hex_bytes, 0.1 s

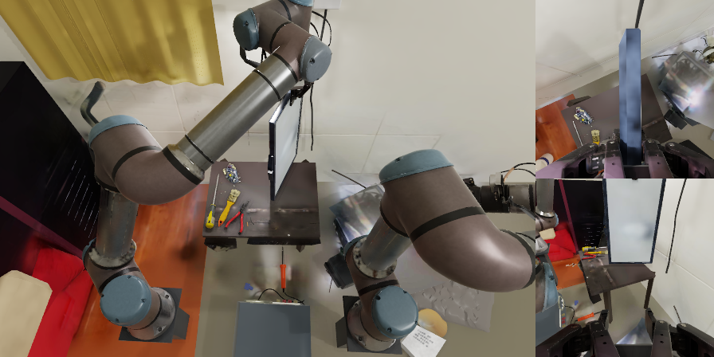R 513 787 446, -74 59 33, 41 1 91, 50. L 62 621 695, -1 100 0, 91 1 -42, 24. Camera 1044, 0 83 55, 100 0 0

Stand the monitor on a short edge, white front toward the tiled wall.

8008008008008008006C98247EA8007FD801674FED
